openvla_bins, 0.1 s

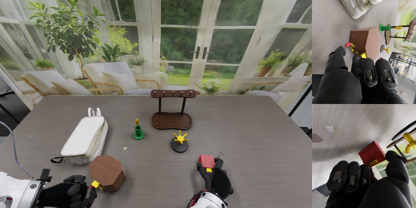R 221 264 574, -23 -23 95, -96 19 -19, 58, tips -38 -114 210, -21 -184 206, -10 -118 108, 4 -116 107, 15 -113 96. L -251 302 482, -4 36 93, 100 4 2, 34, tips -20 138 198, -7 167 188, -8 128 111, 4 125 96, 20 119 86. Camera 616, 0 -73 -68

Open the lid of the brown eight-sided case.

128 128 128 128 128 128 134 128 128 128 128 128 128 128 128 128 128 128 128 128 128 128 129 128 127 128 128 128 102 128 128 128 128 128 128 128 128 128 128 128 128 128 128 128
